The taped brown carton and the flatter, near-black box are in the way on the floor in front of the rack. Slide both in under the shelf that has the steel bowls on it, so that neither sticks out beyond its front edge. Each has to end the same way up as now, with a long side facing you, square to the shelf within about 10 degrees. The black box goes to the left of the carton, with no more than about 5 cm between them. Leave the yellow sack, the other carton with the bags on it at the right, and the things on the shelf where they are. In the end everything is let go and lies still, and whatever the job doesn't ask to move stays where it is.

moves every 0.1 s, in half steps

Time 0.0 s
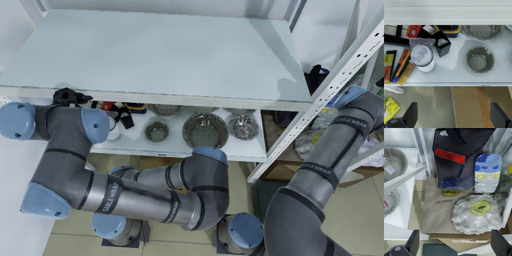C558 R649650362503586550600499496087 L415653345503588548600500494088

R504506496500502502500 L508510499498500500493
R509512491 L514518497496498500493
R513518489498504504500 L522528496492498503493
R517522486496504504500 L525534493492498503490
R518524484496506504500 L529538493490498503500
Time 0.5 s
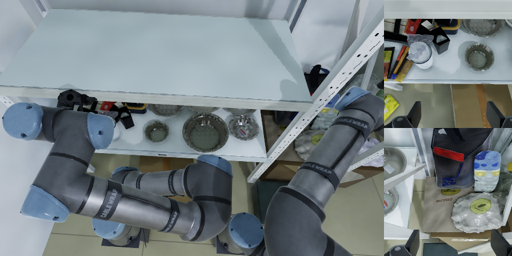C558 R650652361503587550600500494087 L417656345502589546600500495081

R518526484497506506500 L529538493490498503500
R516526484497506506500 L529536493490498503500
R516526484497506506500 L529536493492496503494
R516526484497506506500 L529536493492496503500
R518526482496506504500 L529538491492496503500
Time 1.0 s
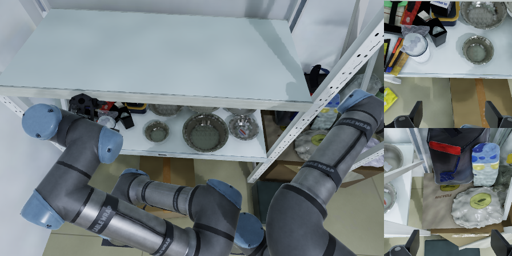C558 R652655359502588548600502492087 L421661344501591542600501496078

R518526482496506504500 L529538491492496503500
R518526482496506504500 L529538491492498503500
R518526482497506506500 L529538489492498503500
R518526482497506506500 L529538489494498503500
R515522486497504506500 L525532491494498503500
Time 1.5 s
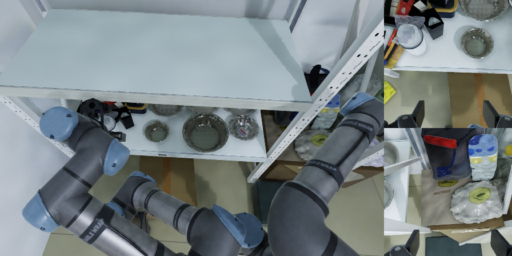C558 R655659356501588547599504488087 L426667342499593538600502497073

R515522486496504504500 L525532491496498502492
R515522486498504504500 L525532489496498504492
R516522484498506504500 L527534487496496504492
R516524484498506504500 L527536487496496504490
R518524484496506504500 L529538487494496503500
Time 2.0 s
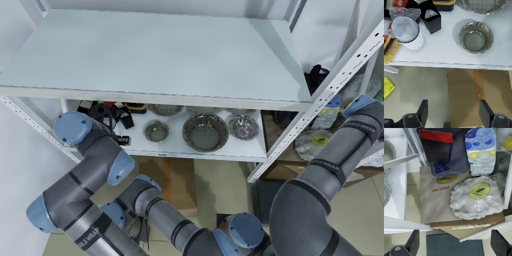C558 R657662354500589546599507486087 L429672341497593535600503499066

R518526484497506506500 L529538487494498503500
R518526484497506506500 L529538485494498503500
R516524484497506506500 L529536487
R516524484496506504500 L527536485496498502495
R516524484496506504500 L529536485496496502495
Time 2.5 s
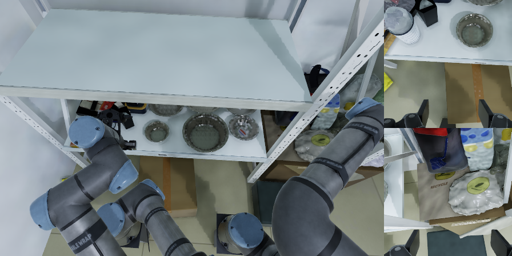C558 R660666352499590544598509482087 L434678338496595532600504500064

R518524484496506504500 L529536485496496504495
R518526482496506504500 L529536485
R518526482496506504500 L529538485
R518526482496506504500 L529538485496498502500
R518526482497506506500 L528538483
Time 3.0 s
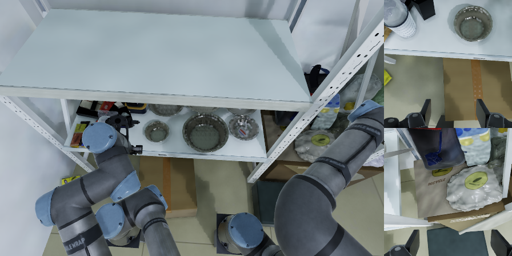C558 R663669349499591542597511479087 L438683336494595531600506502059

R516524484497506506500 L526536483496498502500
R516524484497506506500 L526536483498496502493
R516524484496506504500 L526536483498496504493
R518522484496506504500 L528536483498496504493
R518522484496506504500 L528536483
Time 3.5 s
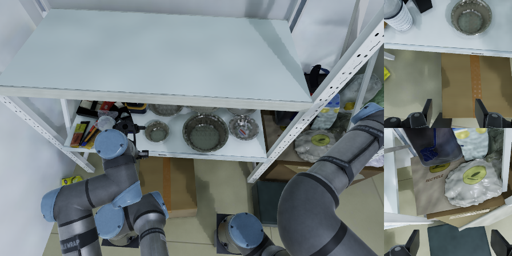C558 R665673347497591541596513476087 L443689333492595529600508503054

R518524484496506504500 L528538483
R518524484496506504500 L528538483496498502500
R518524484496506504500 L528540483
R518522484498506504500 L527538485496498502500
R518522484498506504500 L527538485496496502492
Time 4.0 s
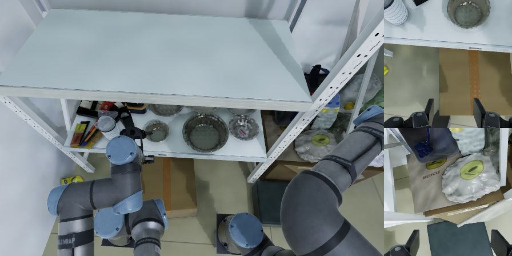C558 R667676345497592539595515473087 L446693331491595528600509504052

R518522484498506504500 L526538483498496502492
R516522484496506504500 L526538483498496502492
R516524484496506504500 L526538483
R516524484496506504500 L526538481498498502500
R518524484496506504500 L528538481
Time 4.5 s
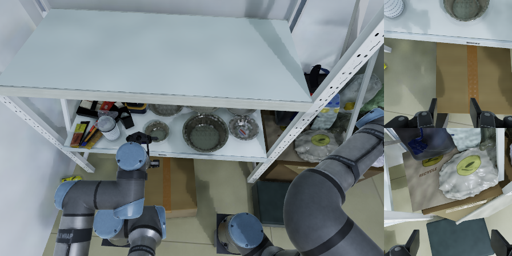C558 R670680342496592538594517470087 L450699329489596527599510506044

R518524484496506504500 L528538481498498502500
R516522484496504504500 L526538483
R516522484496504504500 L526538483498496502493
R518522484496506504500 L526538483498496502493
R518522484496506504500 L526538481498496504493
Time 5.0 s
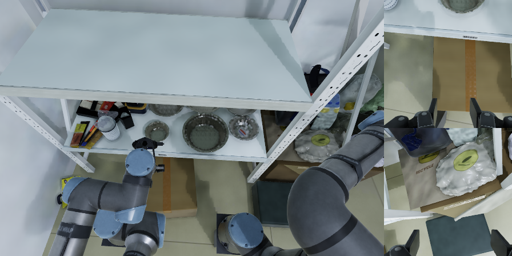C558 R672684340495593536593518467087 L455705326488596526599511507042

R518522484496506504500 L526538481
R518522484496506504500 L528538481
R518522484496506504500 L528538481
R518522484496506504500 L528538481498498502500
R519520486496506502500 L526538481
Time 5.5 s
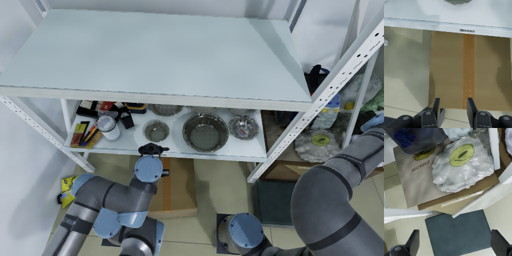C558 R675687337493594535591520464087 L459710323486596526599512509037

R517520486496506502500 L526538481498498502493
R517520486496506502500 L526538481498498502493
R518522484498506504500 L526538481498498502493
R518522484498506504500 L526538481498496502490
R518522484498506504500 L526538481
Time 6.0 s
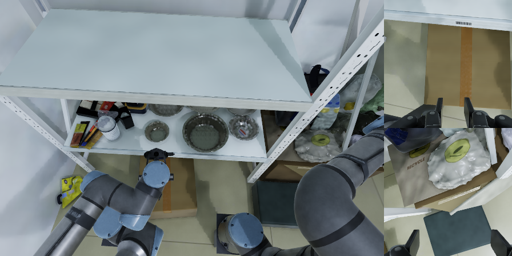C558 R677690335493594533590521461087 L463716320485596525599513510030

R519522486498506504500 L526540479
R519520486496506502500 L526540479498498504500
R519520486496506502500 L526538481
R519520486496506502500 L526538481
R519520486496506502500 L526538481500498502500
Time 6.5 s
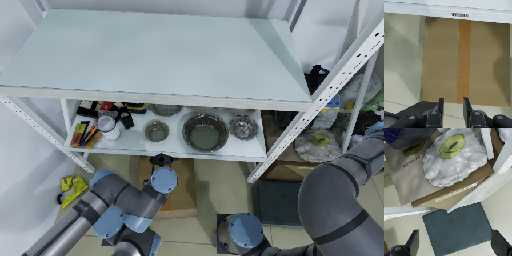C558 R680694333492594532588522458087 L467721317483596524598515511027

R519520486496506504500 L526538481
R519520486496506504500 L526538479500496502500
R518522484496506504500 L524540479
R518522484496506504500 L524540479
R518522484496506502500 L524540479500498502500
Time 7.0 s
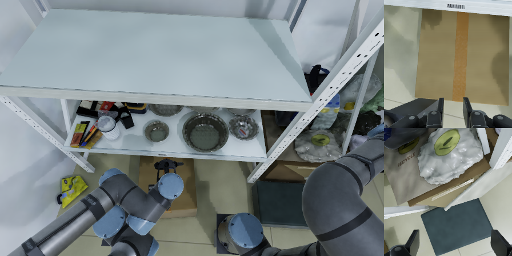C558 R682697330491595530586523455087 L471727314482595524598515512027

R516520484496504502500 L524538481
R516520484496504502500 L524538481500498502500
R519520486498506502500 L524538481
R519520486498506504500 L524540481500496502500
R519522486498506504500 L524540479
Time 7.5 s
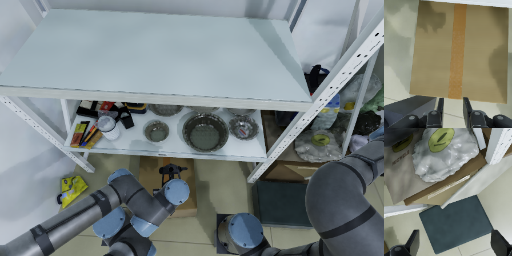C558 R684700328490595529585523452087 L474732311481595524598516513027

R519522486496506504500 L524540479
R519522486496506502500 L526540479500498502500
R516522484496506502500 L526540479
R516520484496506502500 L524538481500498504500
R516520484496506502500 L524540481500498502492
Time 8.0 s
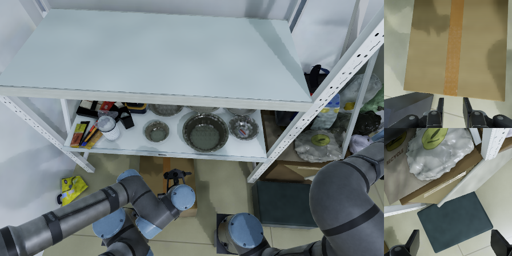C558 R687704326489595528583524449087 L478738309480595524597517515027

R519520486496506502500 L522540482500498502492
R519520486496506502500 L522540480500498502492
R519520486496506504500 L522540480
R519520486496506504500 L522542480500498502495
R517520486496506504500 L522542480
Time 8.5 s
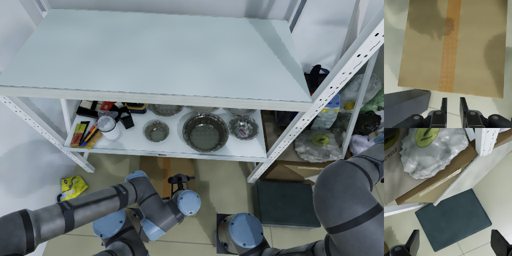C558 R689707324488596526581524446087 L482744306479595524597517516019

R516520484496506502500 L524542479
R517520486498504502500 L522540482
R517520486498504502500 L522540482500498500500
R517520486498504502500 L520540482
R517520486496506502500 L520542482502496500500
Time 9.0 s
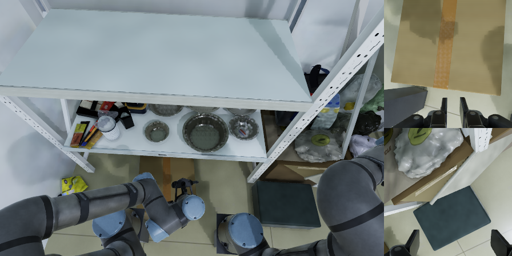C558 R691710322487596525579525444087 L485749303479595524597518517019

R517520486496506502500 L520542482
R519520486496506502500 L520544482
R519520486496506502500 L520544482
R519520486496506502500 L520544482
R517518486496506502500 L520542482
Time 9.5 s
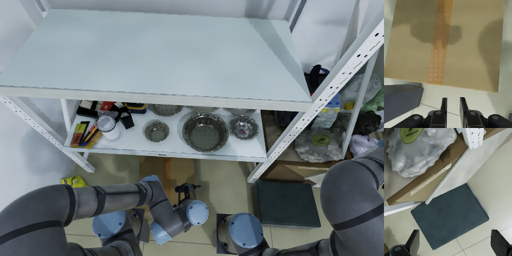C558 R694713320487596524577525441087 L488756300479595525597517518019

R515518486496504502500 L520542482502498500491
R515518486496504502500 L518542482502498500491
R515518486496504502500 L518542482502498500491
R515518486498506502500 L518544484
R517520486498506502500 L518544484
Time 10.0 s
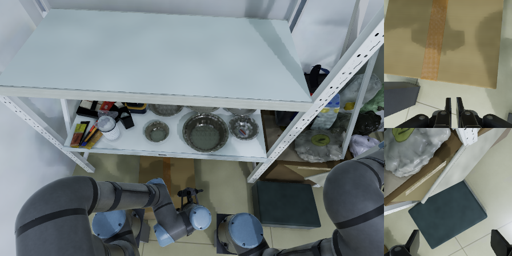C558 R696716318486597522575525439087 L491762298478594525597517519009

R517520486498506504500 L520544484502498498500
R517520486496506502500 L520544484
R517518486496504502500 L519542486
R515518486496504502500 L517544486
R513516489 L517544486502500496500
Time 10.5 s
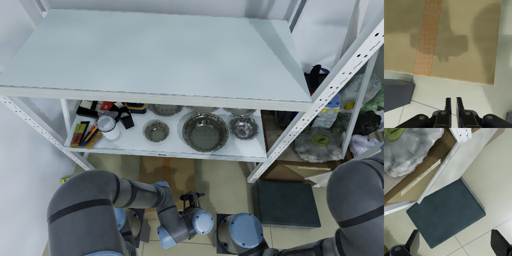C558 R698718316485597521573525437087 L494768296479594526597516520009

R513516489498504502500 L517546486
R513516489498504502500 L515546486
R513516489496506502500 L513548487502498496500
R513516489496506502500 L513548487
R513516489496504502500 L513548487
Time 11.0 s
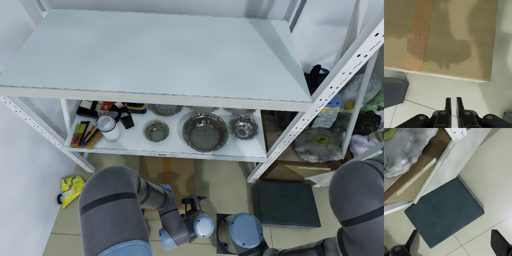C558 R700721314485597520572525435087 L496775294481594527597514521010

R513516489 L513546487502498496500
R511514491498504502500 L511544489502500496491
R511512491 L509542493502500496491
R509510493 L508538495502500496491
R507508493 L506536495
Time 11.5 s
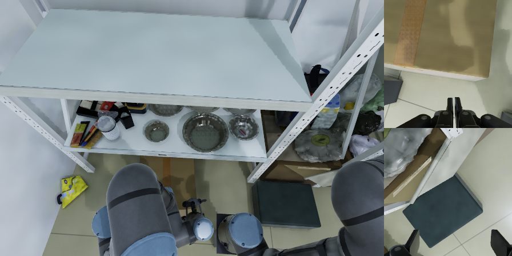C558 R701723313484597519570525433087 L498781293483595527597512521003

R508506495 L504532496502500498495
R508506495498502500500 L504530496
R506504497 L504528496
R506504497 L504524498
R506504497 L504522498502500498500
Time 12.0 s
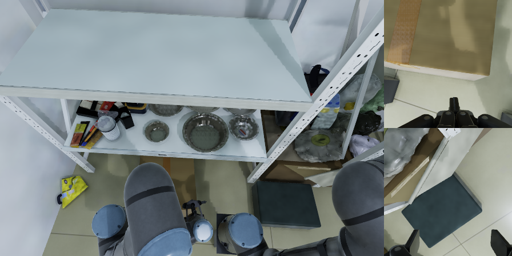C558 R702724312484597519570525433087 L498786292483595528597511521001

R506504497 L504520498
R504504498 L502518498
R504504498500502502500 L502516498
R504502498 L502514498
R504502498 L502514498
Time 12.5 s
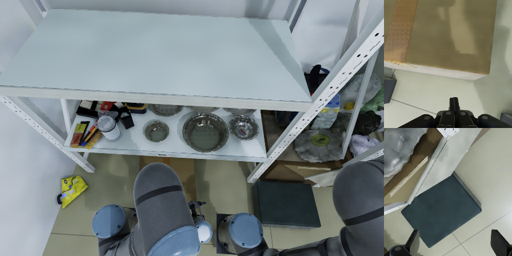C558 R702724312484597519569525432087 L499788292484595528597510521001

R504502498 L502512500
R504502498 L502512500
R504502498 L502510500502500498500
L502510500
L502510500
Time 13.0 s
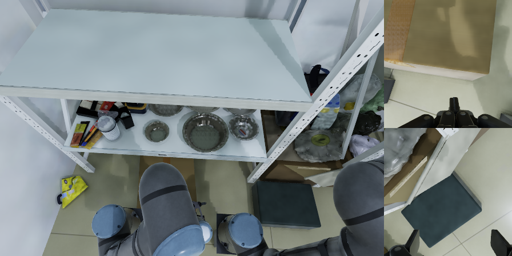C558 R702724311483597519569525432087 L499790292485595529597509521001

R502502500 L500510498
L500510498
L500510498
R502502500498500500500 L500510498
L500510498
